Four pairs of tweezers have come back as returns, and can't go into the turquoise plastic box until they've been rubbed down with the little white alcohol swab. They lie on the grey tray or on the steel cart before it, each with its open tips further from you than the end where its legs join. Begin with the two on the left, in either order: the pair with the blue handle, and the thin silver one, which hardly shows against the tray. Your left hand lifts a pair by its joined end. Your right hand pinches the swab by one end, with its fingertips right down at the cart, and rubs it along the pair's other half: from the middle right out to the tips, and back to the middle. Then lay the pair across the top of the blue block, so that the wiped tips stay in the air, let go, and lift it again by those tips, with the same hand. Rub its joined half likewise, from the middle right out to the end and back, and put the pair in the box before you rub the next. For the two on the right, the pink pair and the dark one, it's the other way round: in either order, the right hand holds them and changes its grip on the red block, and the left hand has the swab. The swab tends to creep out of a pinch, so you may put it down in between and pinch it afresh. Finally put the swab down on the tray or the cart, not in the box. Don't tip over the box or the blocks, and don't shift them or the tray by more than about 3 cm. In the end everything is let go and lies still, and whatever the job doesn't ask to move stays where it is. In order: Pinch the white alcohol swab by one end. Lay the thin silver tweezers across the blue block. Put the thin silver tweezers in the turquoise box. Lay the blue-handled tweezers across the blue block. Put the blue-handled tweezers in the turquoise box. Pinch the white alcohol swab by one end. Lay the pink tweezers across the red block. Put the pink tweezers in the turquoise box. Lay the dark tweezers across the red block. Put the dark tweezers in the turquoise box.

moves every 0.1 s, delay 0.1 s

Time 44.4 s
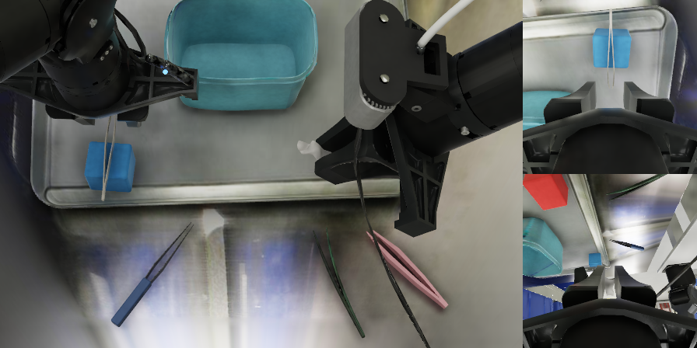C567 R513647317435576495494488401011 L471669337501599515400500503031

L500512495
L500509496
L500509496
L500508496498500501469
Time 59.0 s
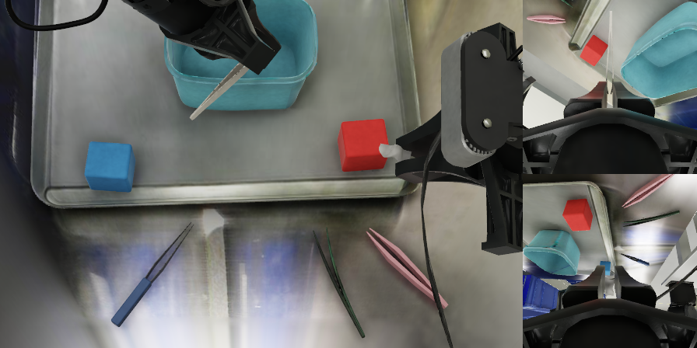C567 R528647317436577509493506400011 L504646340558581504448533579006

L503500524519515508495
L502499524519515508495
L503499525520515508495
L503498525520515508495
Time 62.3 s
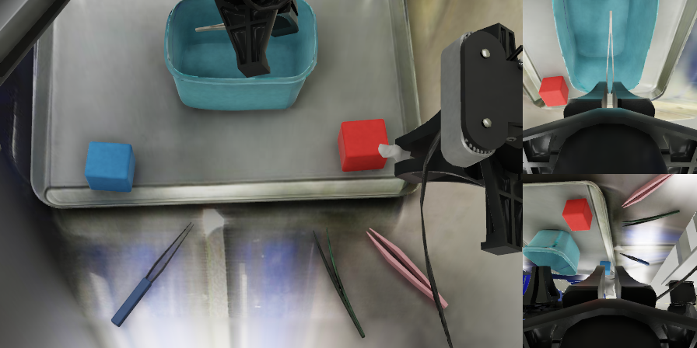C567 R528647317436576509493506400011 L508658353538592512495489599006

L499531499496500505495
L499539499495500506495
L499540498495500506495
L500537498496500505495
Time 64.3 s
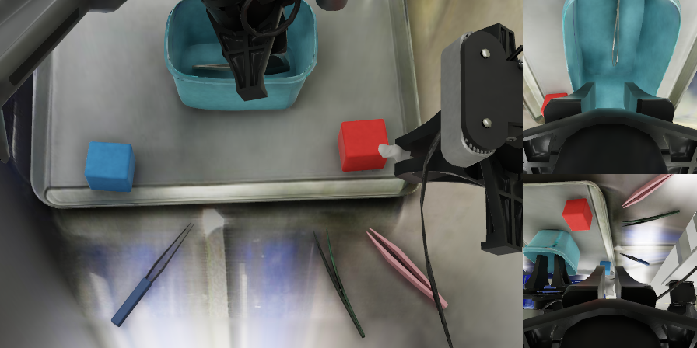C567 R528647317436576509493506400011 L506665351532594509494492600031

L483493472497485501500
L483501470496485503500
L482503468496484504500
L483503471497485503500
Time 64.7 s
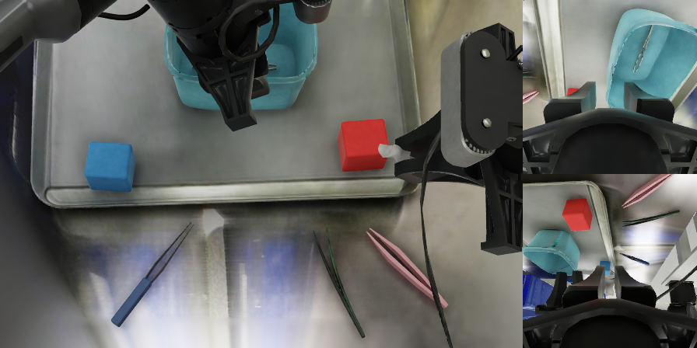C567 R528647317436576509493506400011 L500658339529595511476496597031

L482504471497484503500
L481505469496484504500
L482506472496485504500
L481507471496485505500
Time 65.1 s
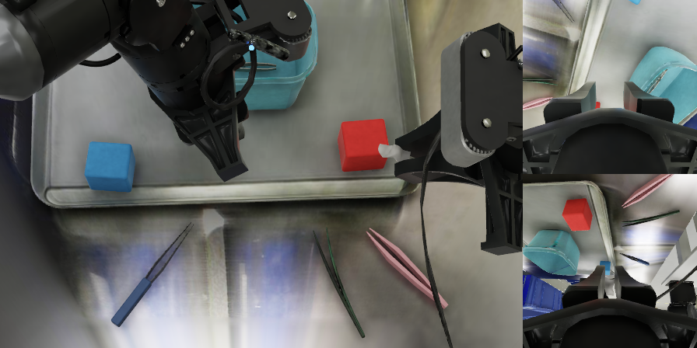C567 R528647317436576509493506400011 L494657328522597511459499591031

L479509469496484506500
L480510471496485506500
L480510470495485506500
L478511467494485506500
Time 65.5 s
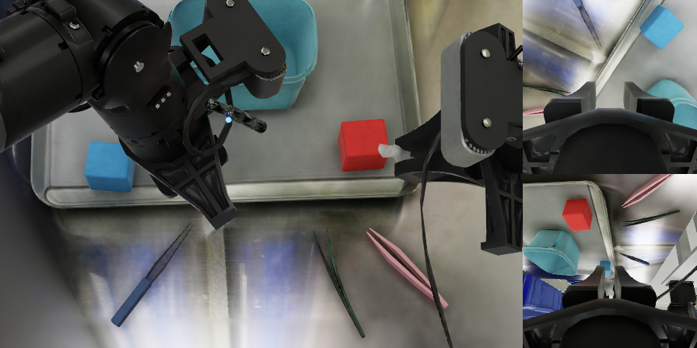C567 R528647317436576509493506400011 L489657318516598511444500583031

L478512469494486507500
L476513467493486508500
L474513465493485509500
L475513467493486509500
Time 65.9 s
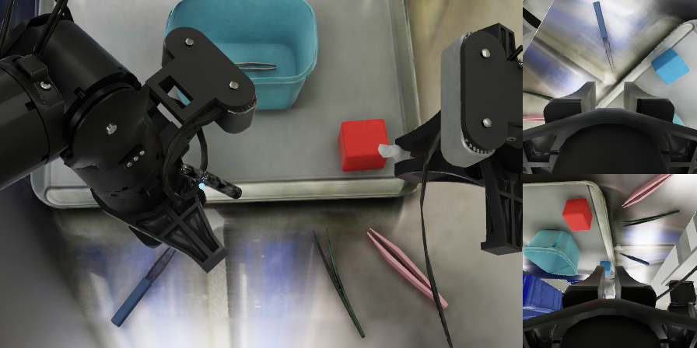C567 R528647317436576509493506400011 L483657307511599508431502572031

L475520467493486509500
L475527468493487510500
L477528473493489509500
L484531484495493508500
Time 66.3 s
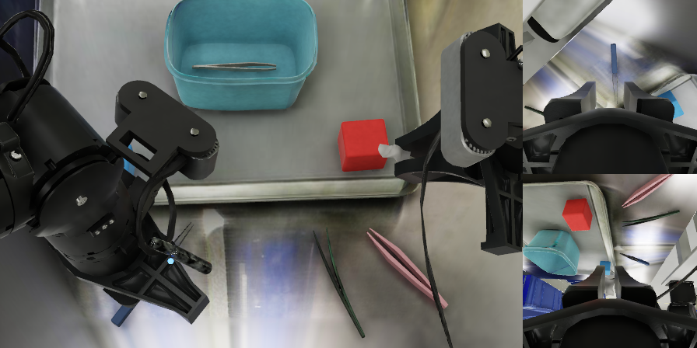C567 R528647317436576509493506400011 L478658297506600505421502561031

L490532494497497506500
L493532498498499505500
L493531499498500506500
L492528499498501506500
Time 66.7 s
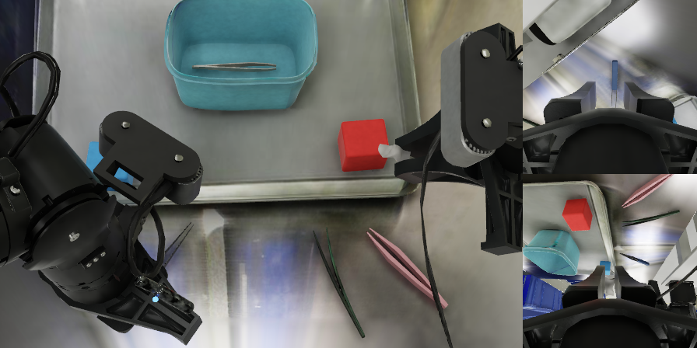C567 R528647317436576509493506400011 L476664294505600503417502555031

L492526498497501506500
L492525499497501507500
L492526499497501507500
L492526498497501507500
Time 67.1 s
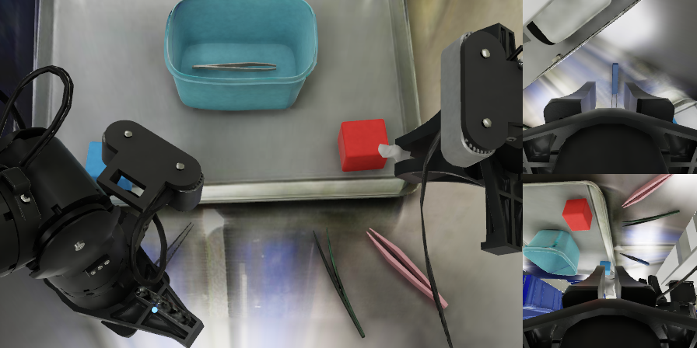C567 R528647317436576509493506400011 L476667294505600503416502555031

L492526498497502506500
L491524498497502506500
L491521498498502506500
L491519498497502506500
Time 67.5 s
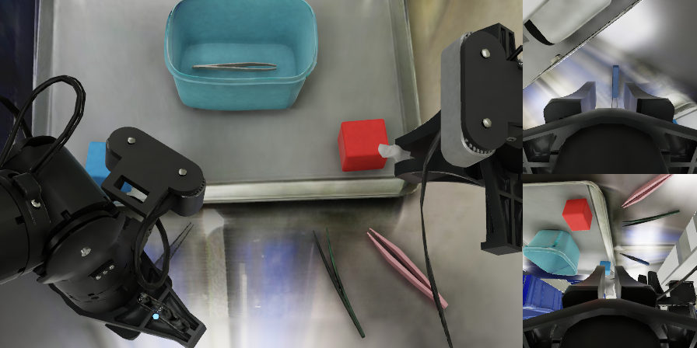C567 R528647317436576509493506400011 L476670294505600503416502555031

L491518498497502507500
L491517498497502507500
L491517498497501506500
L491516498497502506500
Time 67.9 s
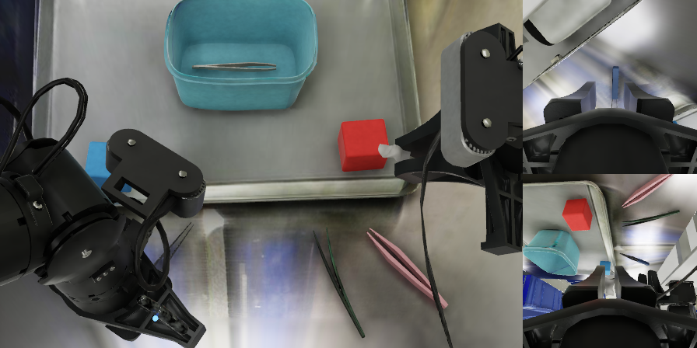C567 R528647317436576509493506400011 L476670294504600503416502555031

L492513498498502505500
L494508499499501504500
L497504500
L498501500
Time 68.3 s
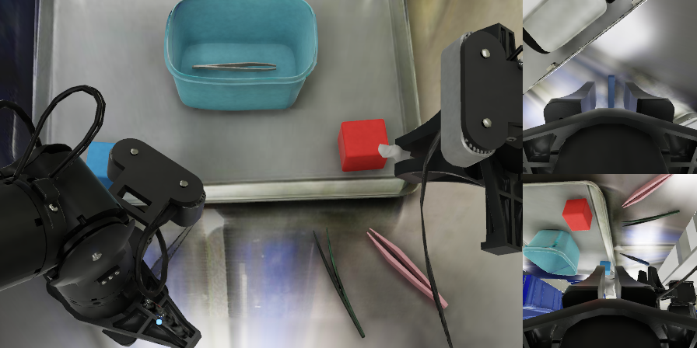C567 R528647317436576509493506400011 L474674293500600501417499556031

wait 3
L500505499
L500509499
L500513500
L501514500
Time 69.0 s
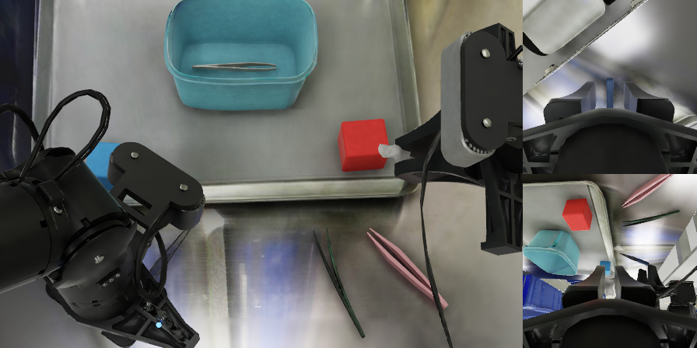C567 R528647317436576509493506400011 L474676293499600501417499556031

L501513501
L501512501
L501508500
L501504500
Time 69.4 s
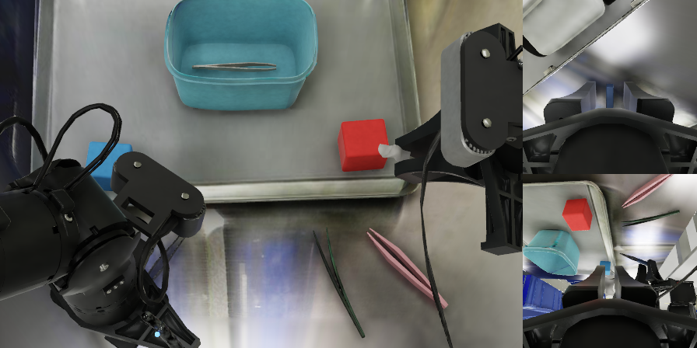C567 R528647317436576509493506400011 L474680293499600500417499556031

hold
hold
L501501500500500499469
L501501500500500499469
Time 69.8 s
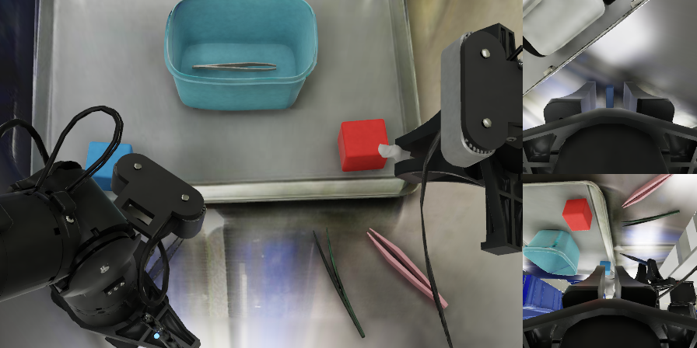C567 R528647317436576509493506400011 L474680293499600501417498556024

L500502500500500500483
L500501500500499500491
L500501500500499500491
L500501500500500500491
L502490501499499498491
L503479502498498496491
L508470505496495490491
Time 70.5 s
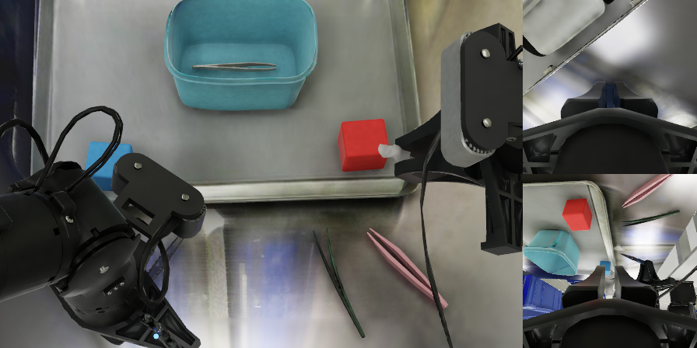C567 R528647317436576509493506400011 L474680293499600501417499556010

L513462508494493485491
L516463509493492481491
L517466509493491480491
L518469508493491479491
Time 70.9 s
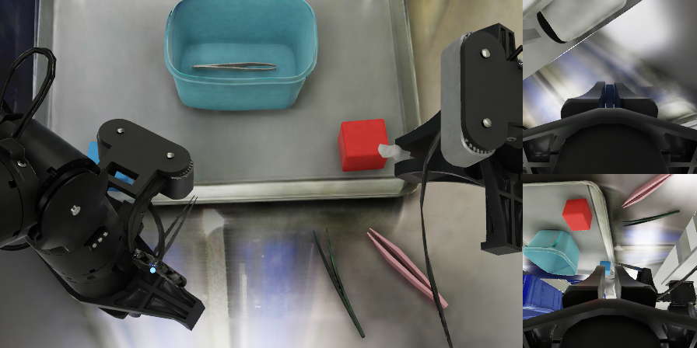C567 R528647317436576509493506400011 L477673296512599496414512550010

L519470509492491479491
L520469509492492478491
L521468509493492478491
L522468509493492477491
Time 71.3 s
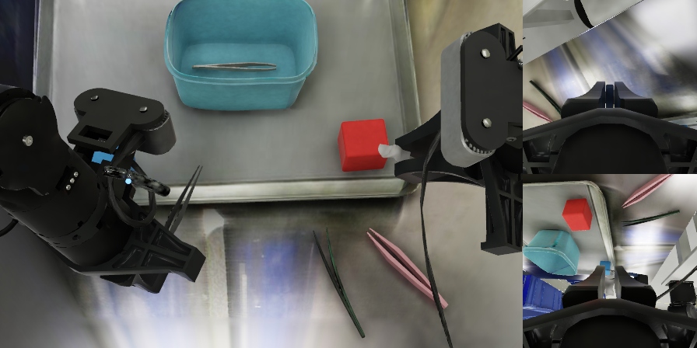C567 R528647317436576509493506400011 L481667299532594490414533538010

L522467509493491477491
R487499499498501500500 L523466509492491477491
R474498498496501500500 L523465508492491476491
R462496498494502501500 L521468507493493478491
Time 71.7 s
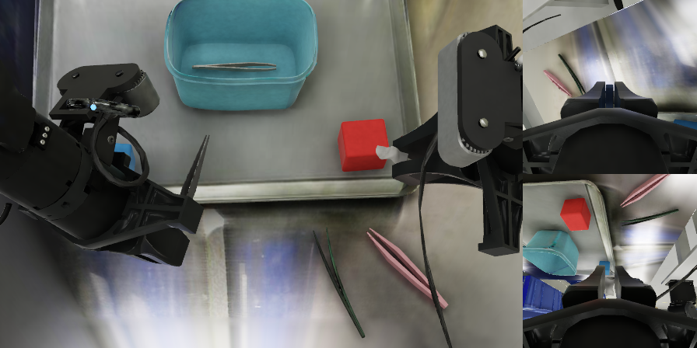C567 R527648317436576508493505400011 L485661303551585488419552525010

R458494501495503501500 L519471505494495481491
R458493502495504500500 L517474503493496483491
R471494503498503500500 L514478500494497487491
R475497505499503500500 L512480499495498488491
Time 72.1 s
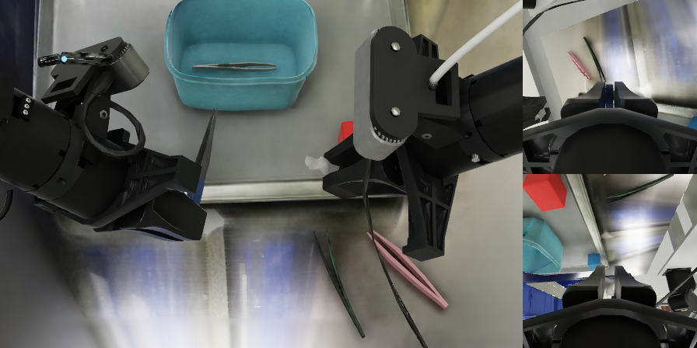C567 R513647313435576499493493400011 L489655306566574490427567515010

R476499506 L511481498496499489491
R476500507501503500500 L510482497496500490491
R478498506502502500500 L510482496496500491491
R482497507502502500500 L509483496496500491491
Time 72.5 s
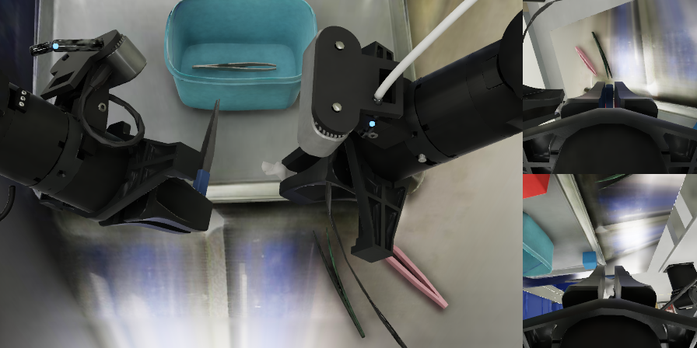C567 R505649313436577497491488401011 L491654307569571490430570512010

R488495507504502501500 L508483495497500492491
R491496508505502501500 L508484495497501492491
R492497508505502501500 L508484495497501493491
R491498508504501501500 L508483495497501493491
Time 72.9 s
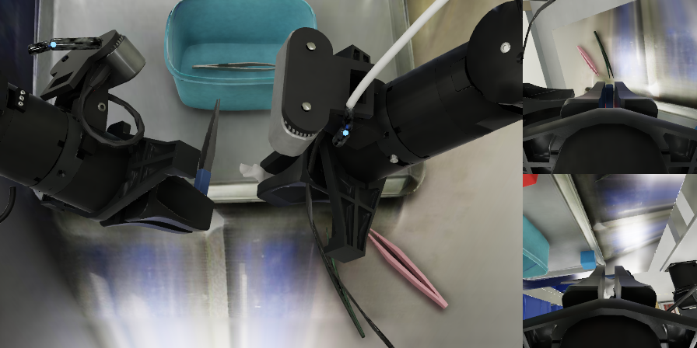C567 R502651313436577496491487401011 L491654307570570490431571512010

R491498507504501501500 L508483495497501493491
R490497507504502501500 L507486497498501494491
R491495508505502502500 L505489499499500496491
R493492508505502502500 L503492500
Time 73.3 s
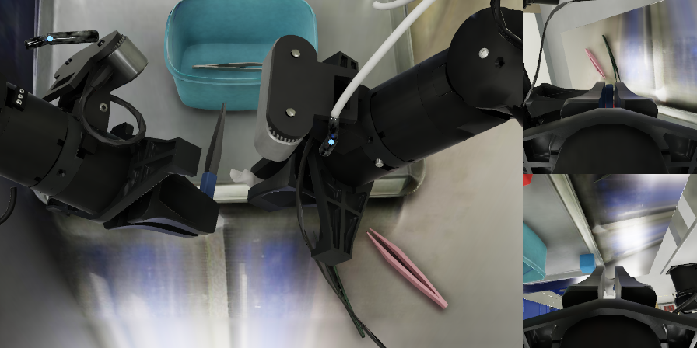C567 R500653313437578495491486401011 L492652306573567488434574509010

R495491508505501502500 L501494501
R496490507505501502500 L500496501
R496490507505501502500 L500498500
R496490506505501502500
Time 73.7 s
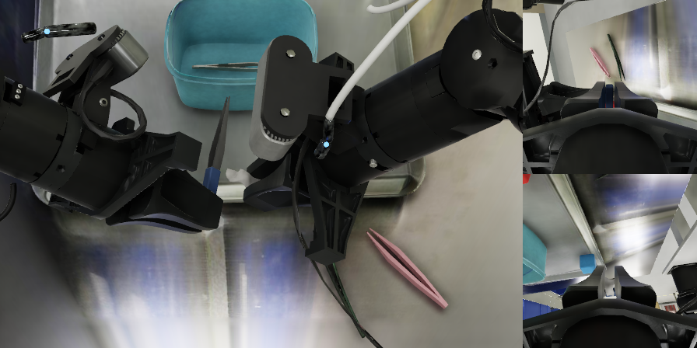C567 R500654313437578495490486401011 L493650306574566488435575510010

R497491505505501502500
R498493504503501501500
R499494502
R500496501
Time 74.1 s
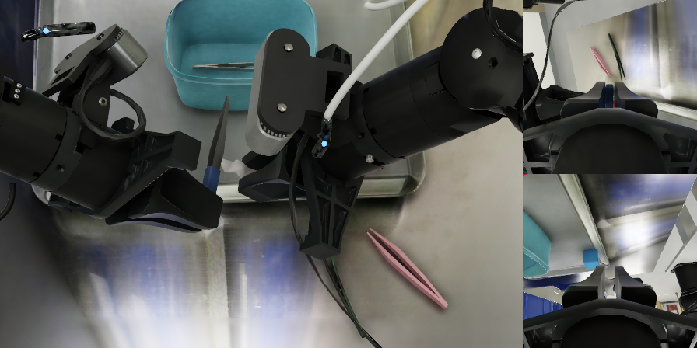C567 R498652315436577499489490401011 L493650306574566488435575510010

hold
hold
hold
hold
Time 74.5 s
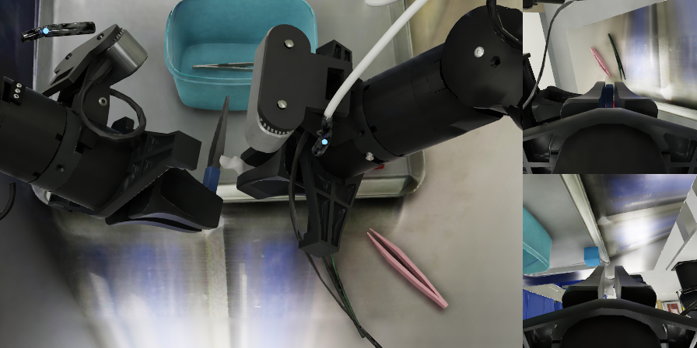C567 R498651315435576499489490401011 L493650306574566488435575509010

R499504500
R495508501500499500500
R492511501
R491514501
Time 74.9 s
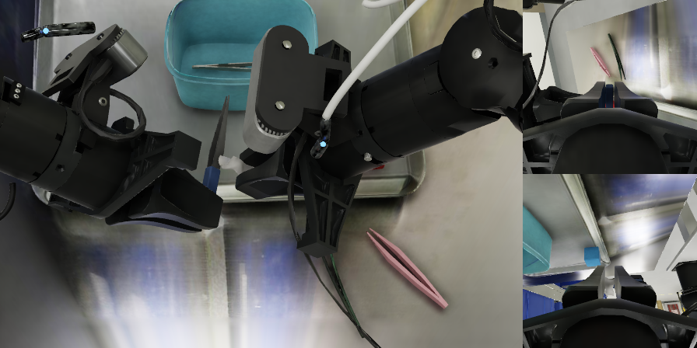C567 R498652315436577500489490401011 L493650306574566488435575509010

R493511501
R495509500
R497507500
R497507500
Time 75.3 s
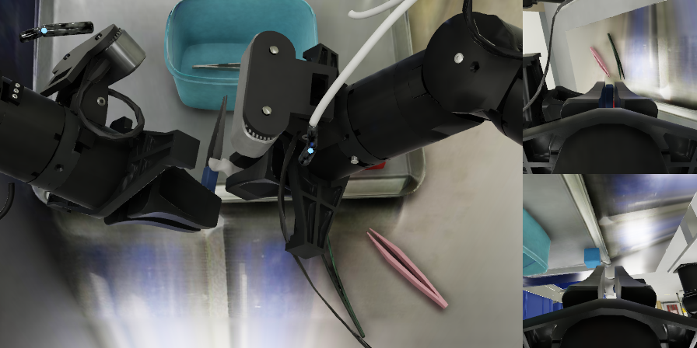C567 R496653316436576500490491401011 L492650307574566488435575509010

R499507506
R500507512
R502507516
R504506518 L502498498
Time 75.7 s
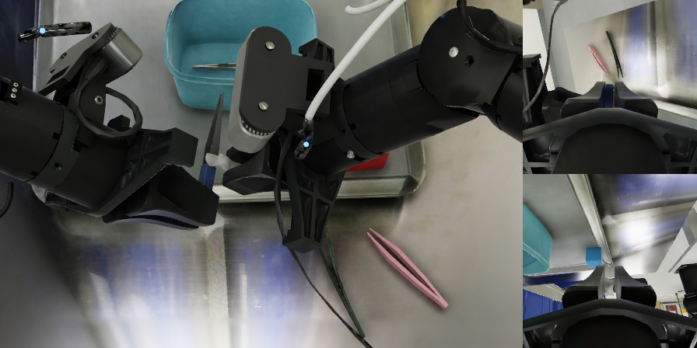C567 R495654317435576500491492401011 L492650307574566490434575508010

R505507518 L502498497
R505507518 L502498497
R504507511 L502498498
R504506509 L502498498
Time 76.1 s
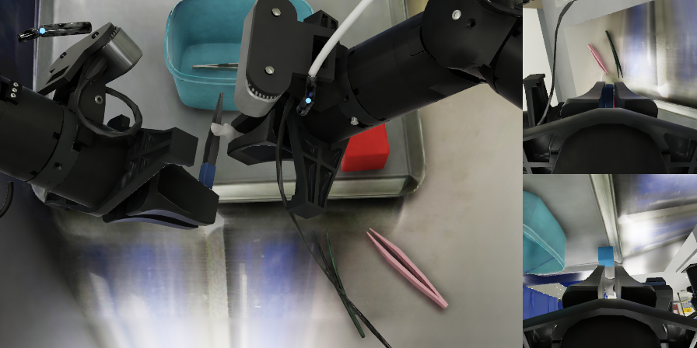C567 R496654324435576501490492401011 L492650307574566490434575508010

R504506508 L501498498
R504506509 L501498499
R504506506 L501499499
R504506505
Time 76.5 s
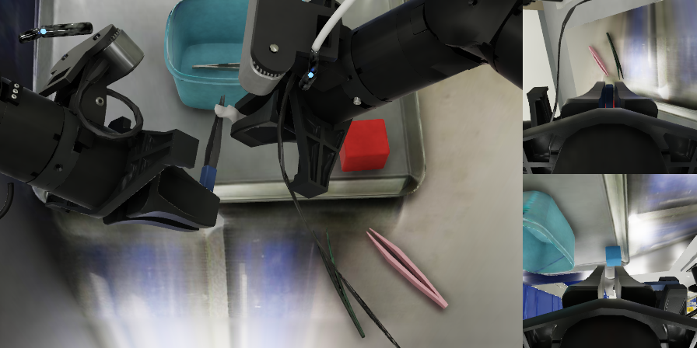C567 R497654328435576501489492401011 L492650307574566489434575508010

R504506506
R504506507
R504506507
R503507503
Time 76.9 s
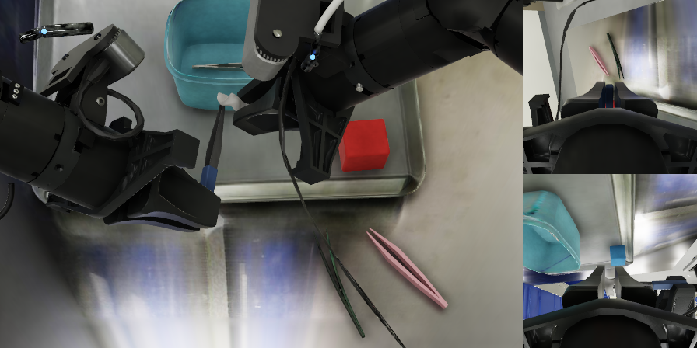C567 R497653330435576501489492401011 L492650307574566489434575508010

R503507501
R503506499
R503506499
R500500500500500500500
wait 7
R499501494
R498501488499499500500
R499502484
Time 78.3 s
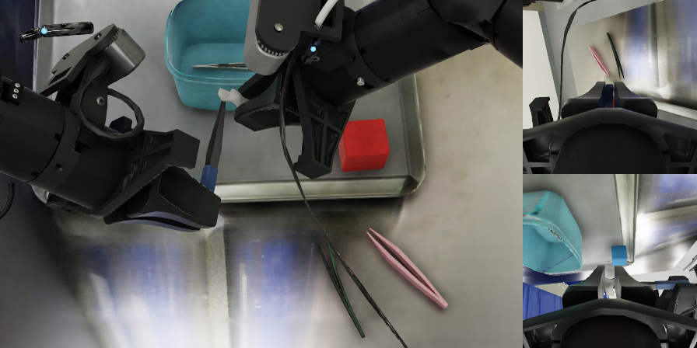C567 R498653331435576501489492401011 L492650307574566488434575509009

R498502480498499500500
R496502478 L499500503
R495502476 L499501503
R495502476 L499500503
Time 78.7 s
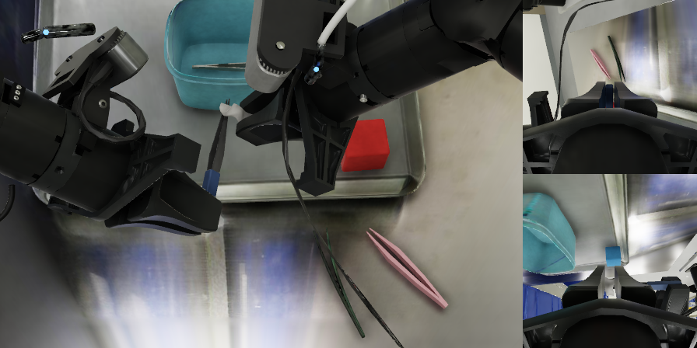C567 R498653327435576501490492401011 L493650306574566487435575509009

R496502477 L499500503
R497502482 L499500503
R497502484 L499500503
R497502486 L499500503
